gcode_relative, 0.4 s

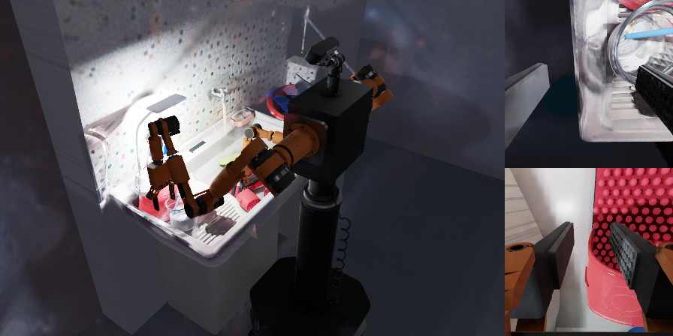R 508 -104 53, 8 24 -97, -29 -92 -25, 32. L 452 400 334, -2 0 -100, -2 -100 0, 73. Camera -599 1263 1404, 49 -66 -56, -80 -59 0

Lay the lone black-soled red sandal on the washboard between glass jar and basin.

T1 G91 G1 X-1.0 Y2.4 Z-6.1 A0.0 B0.0 C0.0 S33.3
